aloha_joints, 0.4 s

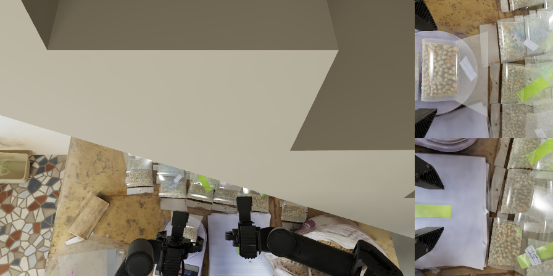R joints -47 -49 74 -118 -123 22 -77, 372 -121 67, 29 1 -96, 4 -100 0, 59. L joints -4 21 -25 -123 86 66 78, 367 83 66, 50 -7 -86, -14 -99 0, 108. Camera 52 20 1359, 48 -1 -88, 1 -100 2
[-0.062, 0.363, -0.429, -2.152, 1.504, 1.159, 1.358, 1.00, -0.813, -0.850, 1.284, -2.067, -2.152, 0.388, -1.344, 0.54]

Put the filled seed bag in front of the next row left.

[-0.062, 0.363, -0.429, -2.152, 1.504, 1.159, 1.358, 1.00, -0.809, -0.864, 1.295, -2.093, -2.137, 0.381, -1.342, 0.56]
